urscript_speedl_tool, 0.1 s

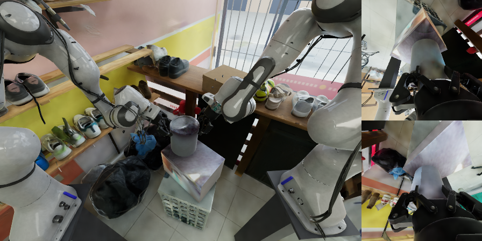R 85 635 603, -48 88 -1, 7 3 -100, 79. L -68 631 595, 59 81 7, -7 -3 100, 82. Camera 624, -2 69 73, 100 2 0

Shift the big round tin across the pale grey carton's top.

speedl(in_tool([0.013, -0.107, -0.003, 0.00, 0.00, 0.00]), a=5) # right
rq_move(27) # right
speedl(in_tool([-0.006, 0.099, 0.009, -0.03, -0.20, -0.04]), a=5) # left
rq_move(18) # left
